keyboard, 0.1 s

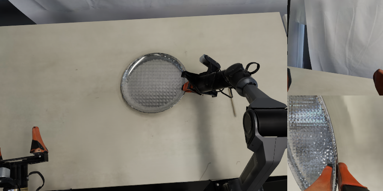R 157 911 387, -57 80 17, 77 60 -22, 6. L -339 700 160, -13 -10 99, 99 -11 12, 100. Camera 982, 0 93 36, 100 0 0

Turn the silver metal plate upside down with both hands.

R> r7 i2 q1 l2 x6
